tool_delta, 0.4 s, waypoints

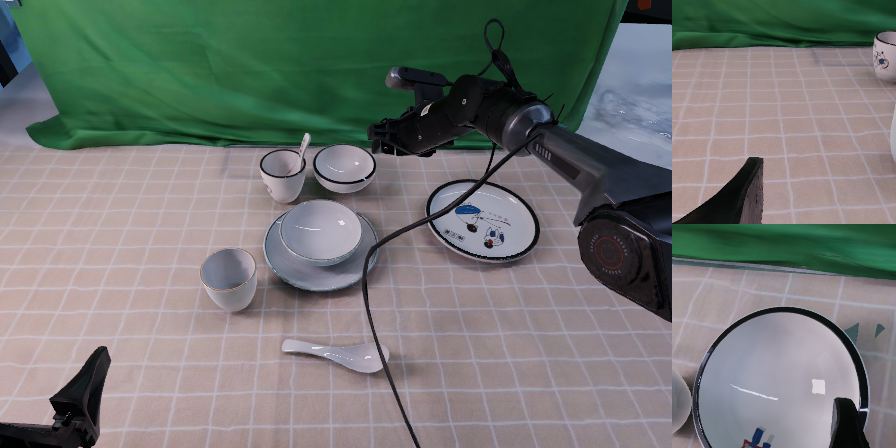R 103 422 575, -36 74 57, 93 26 25, 40. L -253 365 166, 6 25 97, 100 -2 -6, 99. Camera 518, 2 73 68, 100 -3 0

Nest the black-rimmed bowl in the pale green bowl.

R490499547500498500499
